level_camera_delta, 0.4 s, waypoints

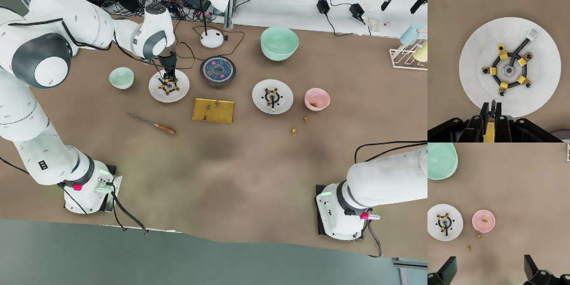R 595 535 698, -1 100 -2, 99 0 -13, 88. L -178 907 719, 2 100 0, 13 0 99, 12. Camera 1044, 1 92 40, 100 -1 0

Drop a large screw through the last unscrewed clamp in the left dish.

R500500500 L423520515499476450488
